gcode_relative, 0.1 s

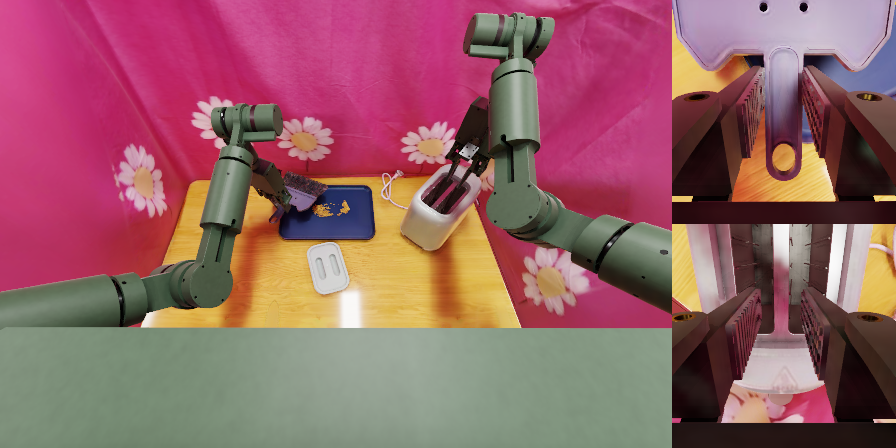R 552 -317 191, 0 0 -100, 68 73 0, 27. L 541 169 83, 15 -14 -98, -45 -89 6, 24. Camera 63 7 745, 53 0 -85, 0 -100 0

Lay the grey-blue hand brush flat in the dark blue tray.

T1 G91 G1 X0.0 Y0.0 Z0.0 A0.0 B0.0 C0.0 S28.3
T2 G91 G1 X1.9 Y-1.6 Z-2.0 A0.4 B-0.5 C-2.4 S13.3
